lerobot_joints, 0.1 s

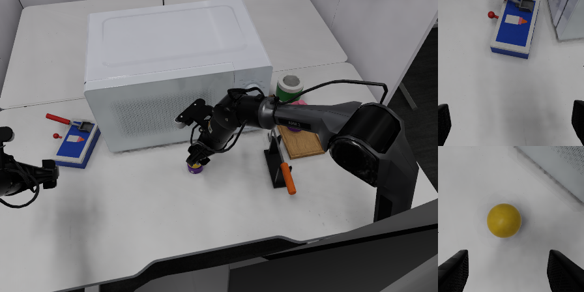R joints 39 110 -79 -4 42 2, 351 -27 105, 27 22 -94, 63 -78 0, 64. L joints 16 68 -42 -22 36 39, 298 351 201, 62 -4 -79, -9 -100 -3, 99. Camera -142 37 796, 58 -12 -80, -19 -98 0
{"right_j1.pos": 38.7, "right_j2.pos": 109.5, "right_j3.pos": -78.9, "right_j4.pos": -3.7, "right_j5.pos": 42.3, "right_j6.pos": 2.2, "right_grip.pos": 64, "left_j1.pos": 15.8, "left_j2.pos": 67.7, "left_j3.pos": -42.2, "left_j4.pos": -22.4, "left_j5.pos": 35.8, "left_j6.pos": 38.7, "left_grip.pos": 100}

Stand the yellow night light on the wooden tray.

{"right_j1.pos": 39.4, "right_j2.pos": 112.2, "right_j3.pos": -81.6, "right_j4.pos": -3.8, "right_j5.pos": 42.3, "right_j6.pos": 2.9, "right_grip.pos": 65, "left_j1.pos": 17.7, "left_j2.pos": 63.4, "left_j3.pos": -40.4, "left_j4.pos": -24.8, "left_j5.pos": 37.8, "left_j6.pos": 40.3, "left_grip.pos": 100}
